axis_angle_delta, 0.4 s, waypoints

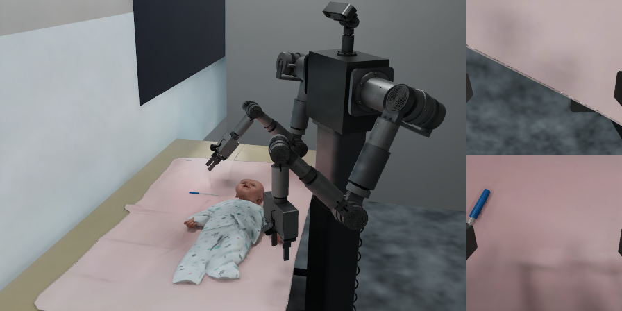R 435 -317 87, 67 -4 -74, -20 -97 -13, 80. L 445 423 94, -3 1 -100, -2 -100 -1, 80. Camera 1019 1623 870, -31 -89 -34, -94 33 0

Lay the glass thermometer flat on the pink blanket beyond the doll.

right position: 3.2 5.9 -3.3; rotation: -0.01 0.53 -0.85 13.9
left position: 0.0 0.0 0.0
